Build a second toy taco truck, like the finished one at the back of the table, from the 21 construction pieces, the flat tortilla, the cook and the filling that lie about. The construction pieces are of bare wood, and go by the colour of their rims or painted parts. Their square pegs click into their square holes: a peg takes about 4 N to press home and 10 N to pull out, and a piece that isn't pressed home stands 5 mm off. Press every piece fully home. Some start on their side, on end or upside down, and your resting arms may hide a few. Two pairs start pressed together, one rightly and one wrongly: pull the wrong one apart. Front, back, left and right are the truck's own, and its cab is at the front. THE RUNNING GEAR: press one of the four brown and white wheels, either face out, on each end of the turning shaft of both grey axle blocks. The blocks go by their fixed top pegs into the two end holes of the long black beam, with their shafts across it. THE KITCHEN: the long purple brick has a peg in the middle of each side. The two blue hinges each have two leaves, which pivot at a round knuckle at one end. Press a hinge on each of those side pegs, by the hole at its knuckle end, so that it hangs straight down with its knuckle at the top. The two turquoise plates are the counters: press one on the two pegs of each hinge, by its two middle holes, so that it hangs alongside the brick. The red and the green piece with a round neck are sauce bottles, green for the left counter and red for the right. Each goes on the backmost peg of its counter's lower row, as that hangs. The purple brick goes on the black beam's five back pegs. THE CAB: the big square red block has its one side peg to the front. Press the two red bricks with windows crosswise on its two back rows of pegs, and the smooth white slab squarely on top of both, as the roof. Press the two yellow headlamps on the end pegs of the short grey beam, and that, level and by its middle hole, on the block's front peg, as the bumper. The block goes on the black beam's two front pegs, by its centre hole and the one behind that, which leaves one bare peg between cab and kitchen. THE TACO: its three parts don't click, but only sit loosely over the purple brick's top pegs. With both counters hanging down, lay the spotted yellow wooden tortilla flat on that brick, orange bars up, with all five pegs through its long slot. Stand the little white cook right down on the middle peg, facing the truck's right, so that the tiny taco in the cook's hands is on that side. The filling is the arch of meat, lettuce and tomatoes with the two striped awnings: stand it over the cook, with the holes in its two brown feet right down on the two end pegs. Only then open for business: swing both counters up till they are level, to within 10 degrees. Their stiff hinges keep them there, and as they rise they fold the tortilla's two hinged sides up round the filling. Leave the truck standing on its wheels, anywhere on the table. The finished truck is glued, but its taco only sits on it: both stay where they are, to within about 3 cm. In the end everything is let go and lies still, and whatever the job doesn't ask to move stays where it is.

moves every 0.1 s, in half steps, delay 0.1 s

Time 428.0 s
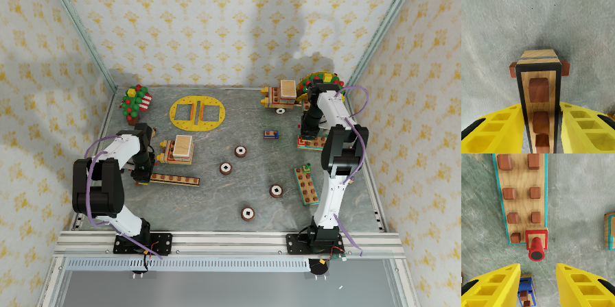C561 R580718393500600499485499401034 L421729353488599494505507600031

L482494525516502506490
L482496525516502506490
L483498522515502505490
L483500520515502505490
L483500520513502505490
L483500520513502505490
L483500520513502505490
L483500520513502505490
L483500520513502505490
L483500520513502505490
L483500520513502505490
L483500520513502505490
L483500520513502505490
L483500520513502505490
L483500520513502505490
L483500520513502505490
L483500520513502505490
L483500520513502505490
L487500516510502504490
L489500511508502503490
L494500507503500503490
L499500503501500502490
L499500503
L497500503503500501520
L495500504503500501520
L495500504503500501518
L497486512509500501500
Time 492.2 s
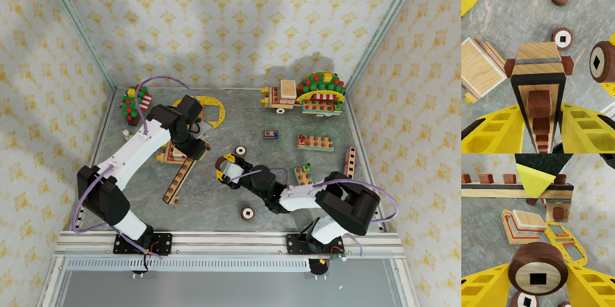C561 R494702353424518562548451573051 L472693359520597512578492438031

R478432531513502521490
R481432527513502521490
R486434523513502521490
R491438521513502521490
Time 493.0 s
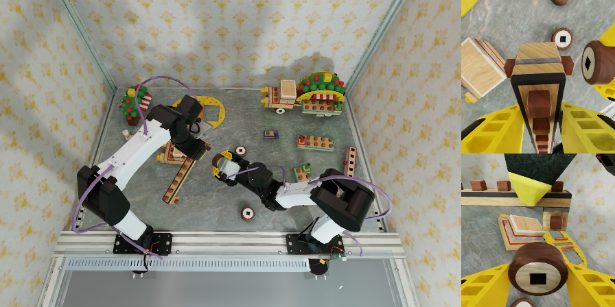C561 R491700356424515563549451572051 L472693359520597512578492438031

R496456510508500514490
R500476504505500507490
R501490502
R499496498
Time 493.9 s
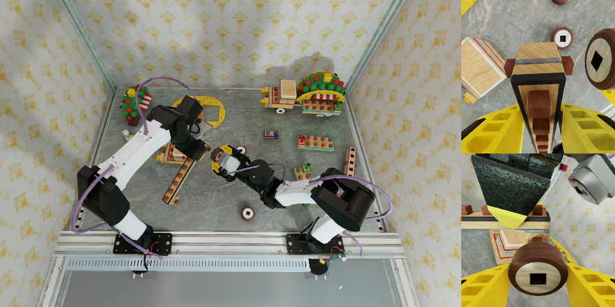C561 R490694358423507564553451569051 L472694358520597512578492438031

L519496499508500494490
L517492499508498494490
L517490499507496495490
L513492499505496496490
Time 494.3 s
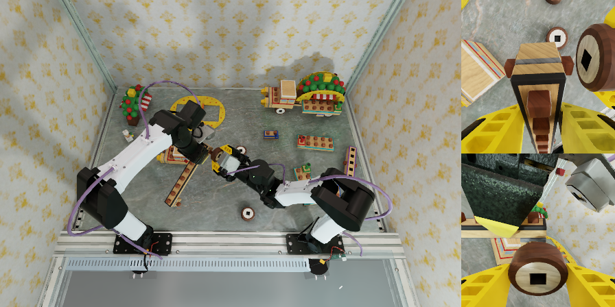C561 R490694358423507564553451569051 L474695356522597513577491436031

L507494501506496498490
L503494503504496498490
L500494504504496498490
L499494507504496498490
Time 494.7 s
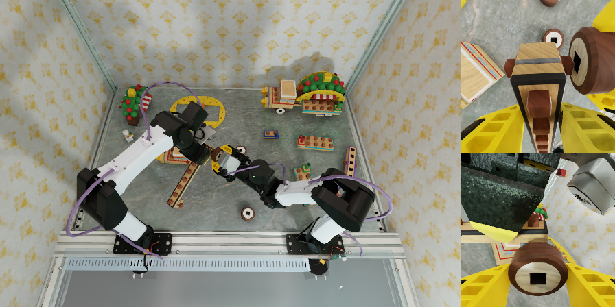C561 R490693358423507564553451569051 L476695355522597513577491437031

L499494507504496498490
L499494507504496498490
L498494505
L498494505
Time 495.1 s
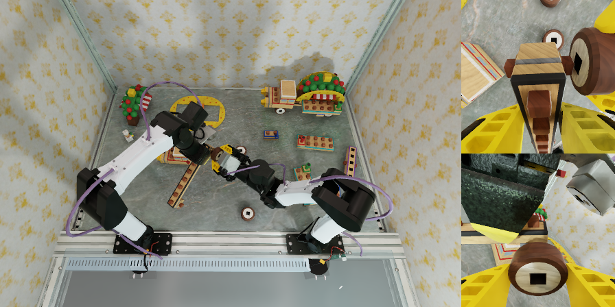C561 R490693358423507564553451569051 L476695356523596514577491437031

L500496504
hold
hold
hold
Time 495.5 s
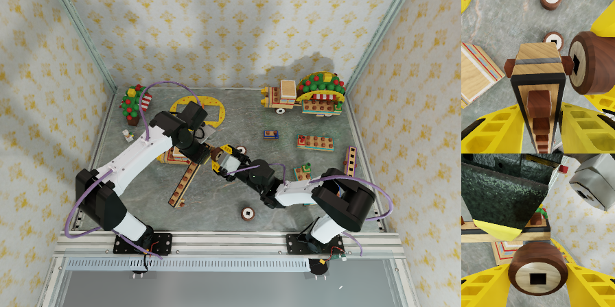C561 R490693358423507564553451569051 L476694356524596515578491438031

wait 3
L505500496500504500490
L511500491500506500490
L509500492
L510500493
L513500490499506498490
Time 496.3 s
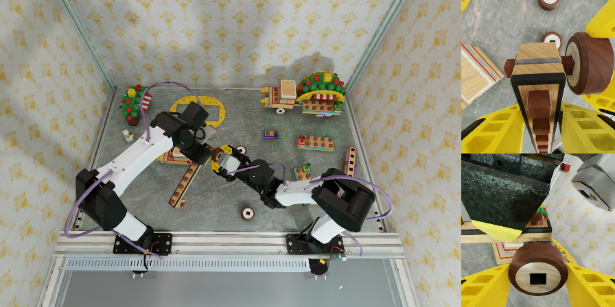C561 R490693358423507564553451569051 L477694355524596515577491437031

R499498503 L519500483496510495490
L526498478494512492490
R497496503 L527498476493512490490
R496496502 L532496469490514487490
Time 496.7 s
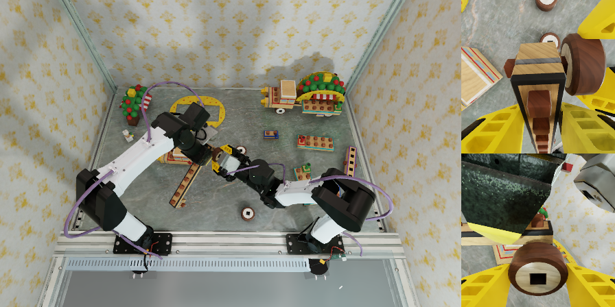C561 R490693358423508564553451569051 L478694355524596515576491436031

R495496504 L538496462489518483490
R497496503 L540494461489518483490
R497496503 L539494464489518483490
R497496503 L537496465487518484490
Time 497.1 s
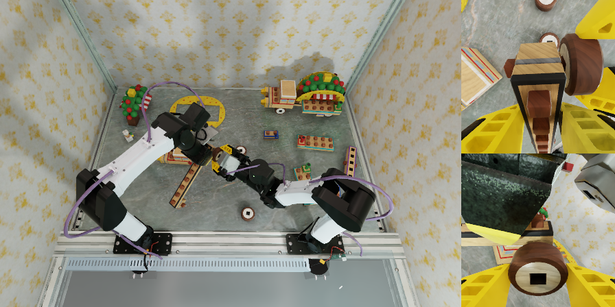C561 R490693358423508564552451570051 L478694355524596515576491436031

R497496503 L537496465487516484490
R496496502 L537496465487516484490
R496496502 L531496470490514487490
R498496501 L523498477491512489490
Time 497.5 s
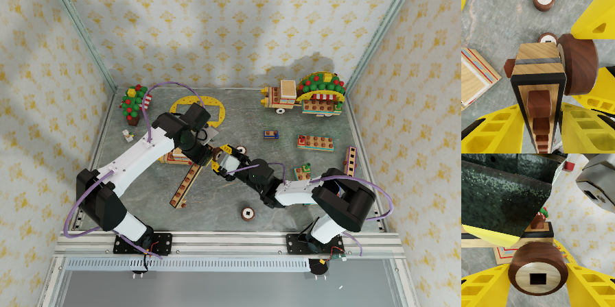C561 R490693358423508564552451570051 L478694354524596514576490435031

L518498481494510492490
R499496498 L513498486495508493490
R499498498 L509500490496506495490
L504500494497504497490
L504500494
L504500494
L504500494
L504500494
L504500494
L504500494
L504500494
L504500494
L504500494
L504500494
L504500494
L504500494
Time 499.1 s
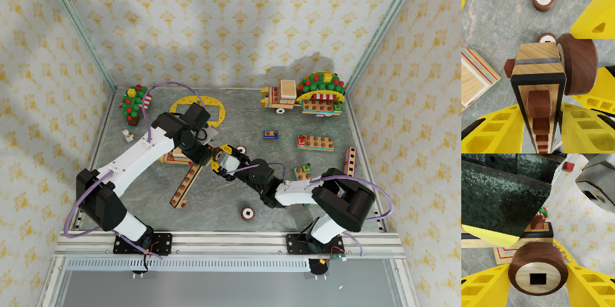C561 R490693358423508564552451570051 L478694354525596514575490435031

L504500494
L504500494
R502498499501500502520 L504500494
R502498499501500502520 L504500494
R500498500501500502518 L504500494
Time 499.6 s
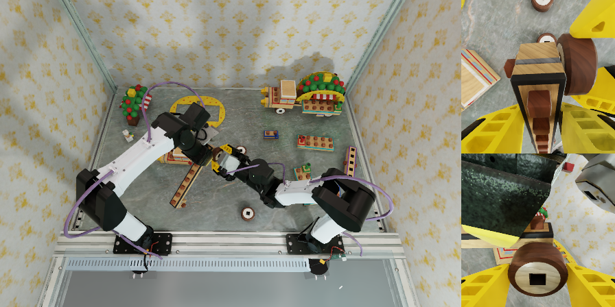C561 R490692358423507564553451569060 L480694353528595512573487433031

R502512499 L485504511506492508490
R502516499 L479504517507488510490
R502516499 L479504517507488510490
R514514487 L478504516507488510490
R529514477 L480504515507488510490
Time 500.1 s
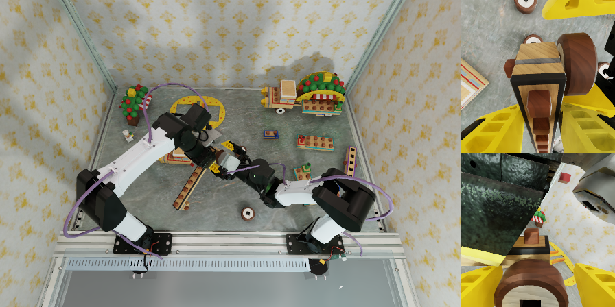C561 R490691358423504564554451568069 L482694352531595509570483431031

R550514459 L482504514507490510490
R565506449 L487504510505494507490
R570504481495500493509 L490502507502496506490
R569516521489498485509 L494502502
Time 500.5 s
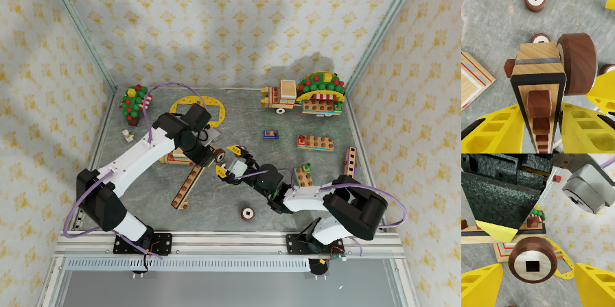C561 R497690353423503564554451568071 L480694353527596512573488433031

R560536540484498478505
R548552536474494465500
R534548525469486457500
R534536529466484451500
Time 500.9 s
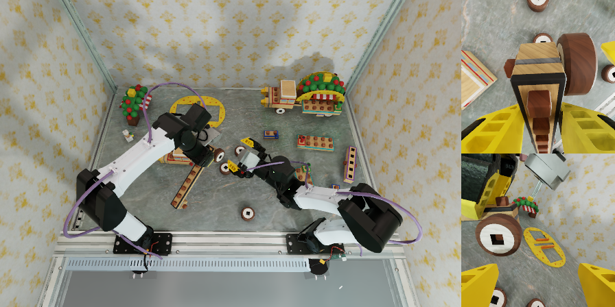C561 R507690360425510566553451569078 L479694353526596513574488434031

R538542529462484447500
R538562523456484443500
R541578515451484440500
R541588515448484439500
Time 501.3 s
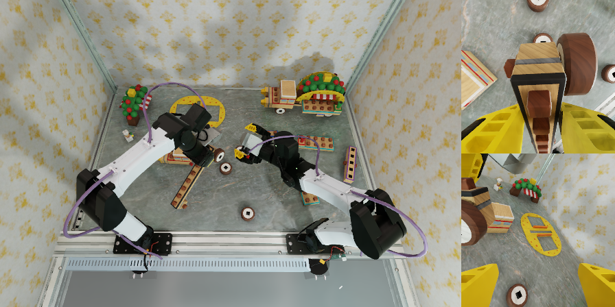C561 R512687370427530562542448574078 L479694353526596513574488434031

R545592514448486438500
R545588509448486439500
R548582506449486441500
R550580505448486444500
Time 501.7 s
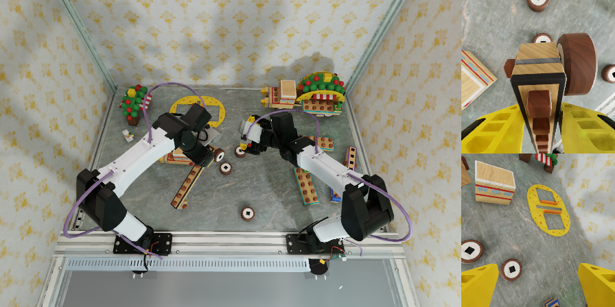C561 R516692380437556553527452583078 L479694353526596513574488434031

R552580504447488442500
R553580502447490442500
R554580499449490441500
R554582494448492439500
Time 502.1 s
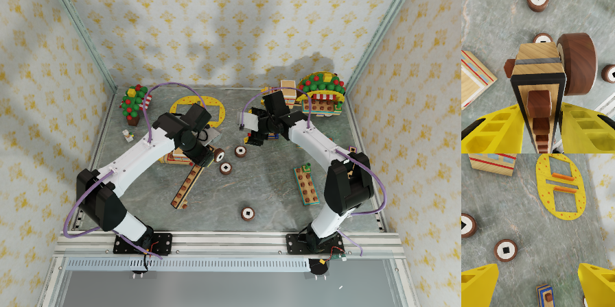C561 R518698389449576540513461591078 L479694353526596513574488434031

R553584493448492439500
R546588485448494438500
R537588474446494438500
R524586453446492438500
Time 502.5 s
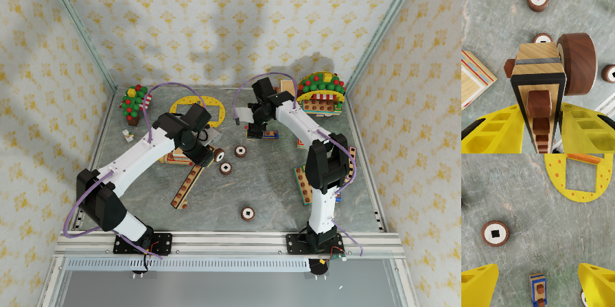C561 R520706398468591528504472596078 L479694353526596513574488434031

R509580433445492436500
R497568410451492447500
R499556400456494458500
R511546402461500464500
